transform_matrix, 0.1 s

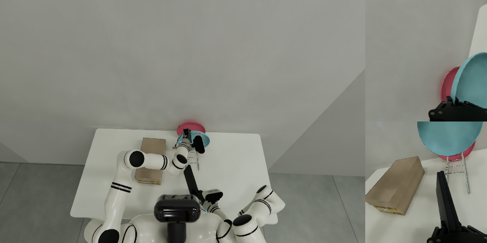R 256 -104 115, 68 39 -62, 23 -92 -32, 20. L 535 -75 300, 82 -21 -53, -57 -26 -78, 4. Camera -83 -3 1300, 57 -3 -82, -2 -100 2
right matrix: 0.696 0.233 0.679 0.256 -0.072 -0.919 0.388 -0.104 0.714 -0.319 -0.623 0.115; gripper: 0.020
left matrix: -0.027 -0.568 0.823 0.535 -0.943 -0.259 -0.210 -0.075 0.333 -0.781 -0.528 0.300; gripper: 0.004

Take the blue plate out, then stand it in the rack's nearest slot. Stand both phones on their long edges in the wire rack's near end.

right matrix: 0.652 0.239 0.719 0.251 0.095 -0.967 0.235 -0.136 0.752 -0.085 -0.653 0.086; gripper: 0.000
left matrix: -0.028 -0.554 0.832 0.524 -0.942 -0.263 -0.207 -0.074 0.334 -0.790 -0.515 0.329; gripper: 0.000
